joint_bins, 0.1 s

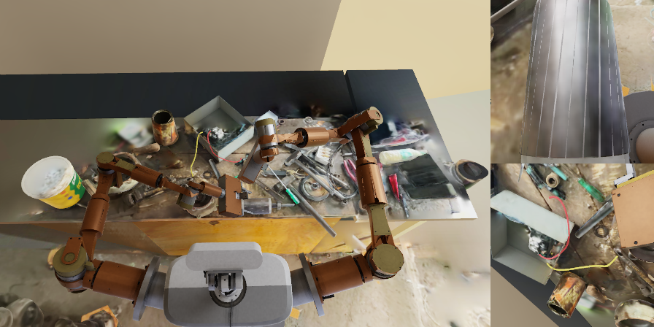R joints 2 75 43 -111 76 115 -142, 382 -67 324, 41 17 -90, -83 47 -29, 84. L joints 13 76 -3 -113 -50 42 -34, 323 -67 85, 2 -71 -71, -100 -2 -1, 84. Camera -122 -41 1217, 49 -1 -87, -2 -100 0

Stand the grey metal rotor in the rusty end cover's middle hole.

128 128 128 128 128 128 128 255 131 130 128 130 131 128 128 254
